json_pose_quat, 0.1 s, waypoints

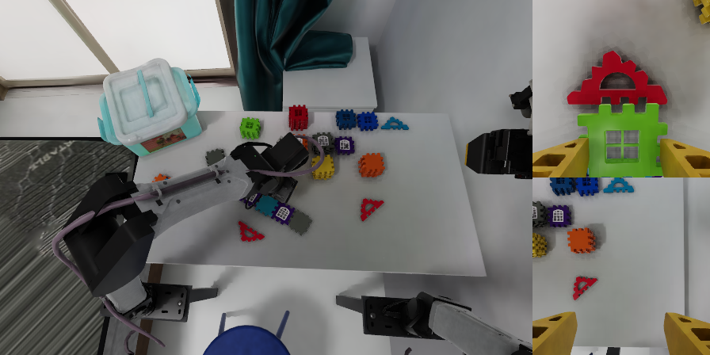R 272 -352 299, 43 2 -90, 1 -100 -2, 55. L 299 4 45, 27 -16 -95, -46 -89 2, 43. Camera 54 -5 719, 36 6 -93, 6 -100 -4
{"right": {"position": [0.272, -0.352, 0.299], "rotation": [0.012, -0.975, -0.001, -0.221], "gripper": 0.055}, "left": {"position": [0.299, 0.004, 0.045], "rotation": [0.046, 0.960, -0.233, 0.150], "gripper": 0.043}}

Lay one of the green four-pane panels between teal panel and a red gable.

{"right": {"position": [0.272, -0.352, 0.300], "rotation": [0.008, -0.976, 0.000, -0.220], "gripper": 0.056}, "left": {"position": [0.297, 0.007, 0.018], "rotation": [0.032, 0.962, -0.237, 0.129], "gripper": 0.028}}
